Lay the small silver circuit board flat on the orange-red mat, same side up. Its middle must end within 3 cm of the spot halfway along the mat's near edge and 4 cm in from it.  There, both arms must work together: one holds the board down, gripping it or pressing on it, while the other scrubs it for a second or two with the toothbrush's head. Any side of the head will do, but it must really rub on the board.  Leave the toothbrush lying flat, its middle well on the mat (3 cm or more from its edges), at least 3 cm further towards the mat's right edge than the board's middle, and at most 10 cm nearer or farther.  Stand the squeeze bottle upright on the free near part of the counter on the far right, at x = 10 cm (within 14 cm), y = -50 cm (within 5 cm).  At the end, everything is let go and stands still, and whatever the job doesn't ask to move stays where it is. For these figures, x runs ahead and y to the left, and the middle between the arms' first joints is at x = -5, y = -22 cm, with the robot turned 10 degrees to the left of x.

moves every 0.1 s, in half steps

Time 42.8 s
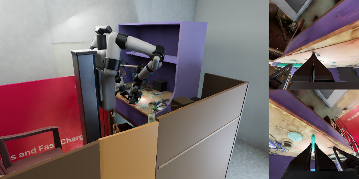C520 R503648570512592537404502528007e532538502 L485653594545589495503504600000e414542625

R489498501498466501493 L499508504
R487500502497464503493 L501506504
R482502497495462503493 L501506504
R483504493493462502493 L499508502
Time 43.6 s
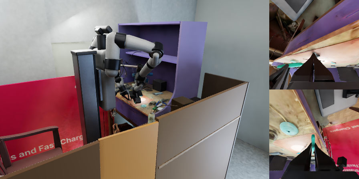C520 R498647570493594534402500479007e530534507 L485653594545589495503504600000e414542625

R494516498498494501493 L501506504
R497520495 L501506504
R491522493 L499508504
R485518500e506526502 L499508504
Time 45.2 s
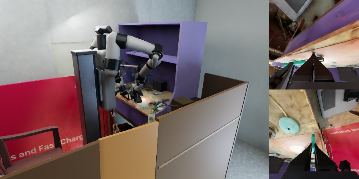C520 R499649573495595530403502476007e530536511 L485653594545589495503504600000e414542625

R490514464495502505493 L501506504
R487514480493502504493 L499506504
R485514496493500502493 L499508502
R484514506493500502493e500522515 L501506504
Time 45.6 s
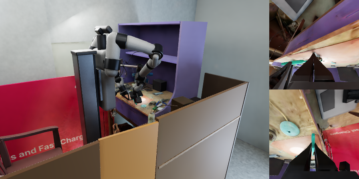C520 R500650571495596528403502476007e530536511 L486653594545589495503504600000e414542625

R482514512493500504493 L499506504
R483516495493502504493 L499508504
R486516477495502505493 L499508504
R488516470495502505493 L499506504
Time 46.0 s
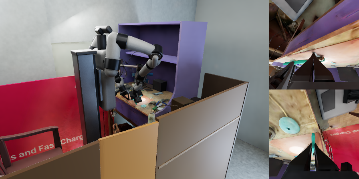C520 R499650573496596527403503476007e530537512 L486653594545589495503504600000e414542625

R488516463492500506493 L499506504
R488516478493500504493 L501506504
R486516492493500504493 L501506504
R485514494493500504493 L499508504
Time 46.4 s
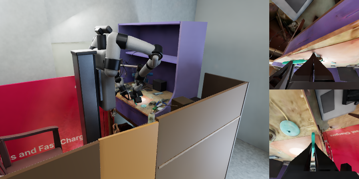C520 R500651572496597525403502476007e530537512 L486653594545589495503504600000e414542625

R484498491495502505493 L499508504
R485484487495502505493 L499508504
R484488489496500505493 L499508504
R493494496 L499508504
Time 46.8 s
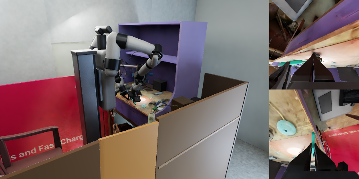C520 R497649570495597523403500476007e530537512 L486653594545589495503504600000e414542625

L499508504
L499508504
L499508504
L499508504
L499508504
L499508504
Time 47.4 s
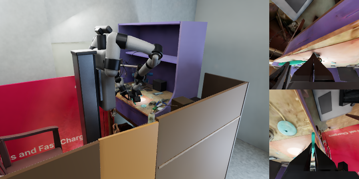C520 R497649570494597523403500476007e530537512 L486653594545589495503504600000e414542625

L499508504
L499508504
L499508504
L499508504
L499508504
R512502510500514500493 L493488504
R524502519502530501493 L488470505
R532504526505536497493 L471452508502506501516
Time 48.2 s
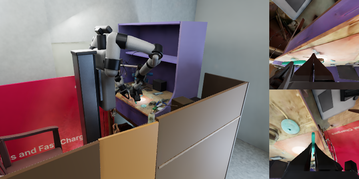C520 R501647574498597525401501489007e531537511 L485649595547588495503504600001e412539624

R526510518502536499493 L452444509502512501516
R513514512501532502493 L436450513501516502537
R511514512501528502493 L442452513502516501526
R510514509501524502493 L451460513502512499514
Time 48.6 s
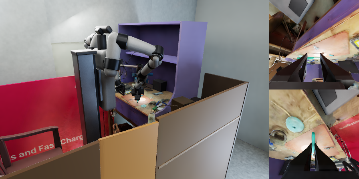C520 R506647578504596527400501510007e531538509 L475640596546588490515504599038e403529620

R502514501499514502493 L471478508
R505514505499520502493 L490492505
R513512512501530502493 L499496498e509488496
R510512509501522502493 L499496498e511488497
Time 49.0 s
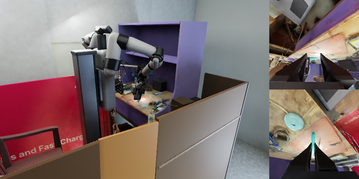C520 R509647581507596528403500524007e532540509 L471638596545588489516504599039e400526618

R508518502499518502493 L503496503
R505522504499520502493 L505494505
R503518505499518502493 L496500499
R497522497498510501493
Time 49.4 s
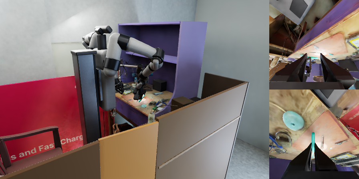C520 R511649582510596528406500535007e532542508 L472638596546588490516503599039e401525618

R493524496
R491526495
R491524495
R488524497
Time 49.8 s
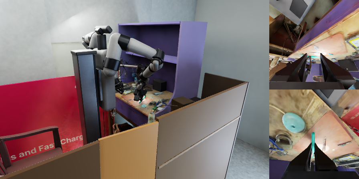C520 R513651582511596527407500537007e532544509 L472638597546588490516503599039e401525618

R488526497
R487522496
R487516496499500502514
R487514496499500502514
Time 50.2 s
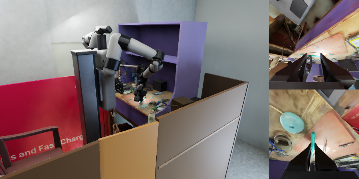C520 R513652583511596527407501537014e532545509 L472638596546588490516503599039e401525618

R487514494499500502511
R487514494
R487514494
R491510495
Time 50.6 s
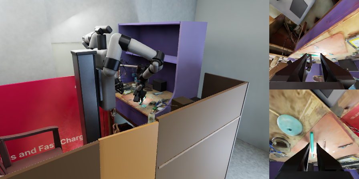C520 R512653582510596527407499537019e532546509 L472638596546588490516503599039e401525618

R497506497
R497504497
hold
hold
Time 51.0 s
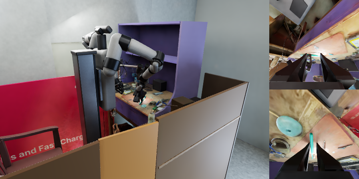C520 R511654582511596527407500537019e532546509 L472638596546588490516503599039e401525618

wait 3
R499482496500500500507
R501464490500500500507
R499448475500500500514
R513440462499502496511
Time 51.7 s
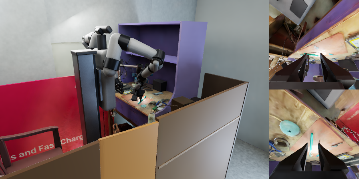C520 R507648579508596527407497536033e532543505 L472638596546588490516503599039e401525618

R505438445499502496519
R499436437499502496514
R509456461499502496507
R521476493
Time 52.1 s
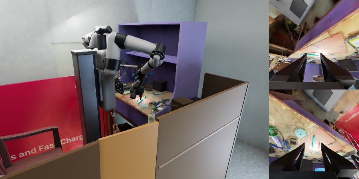C520 R505640568508596526407498536049e532534497 L472638596546588490516503599039e401525618

R517488505
R515490504
R515488504
R515488504
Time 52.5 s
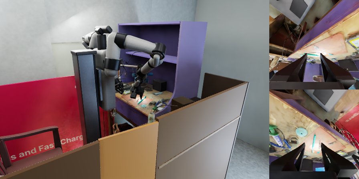C520 R506640569509596526407499536049e532534497 L472638596546588490516503599039e401525618

R509492505
R505496504
R504498501
hold
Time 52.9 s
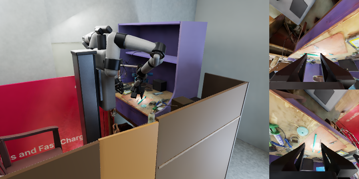C520 R507639569510596526407500537049e532533497 L472638596546588490516503599039e401525618

hold
hold
hold
hold
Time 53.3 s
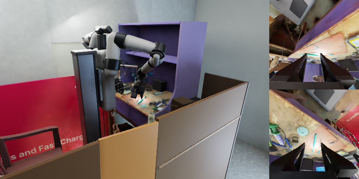C520 R507639569510596526407500537049e532533497 L472638596546588490516503599039e401525618

hold
hold
hold
hold
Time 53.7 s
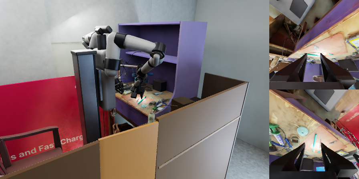C520 R507639569510596526407500537049e532533497 L472638596546588490516503599039e401525618

hold
hold
hold
hold
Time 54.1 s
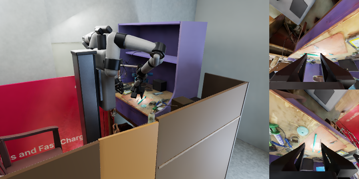C520 R507639569510596526407500537049e532533497 L472638596546588490516503599039e401525618

done
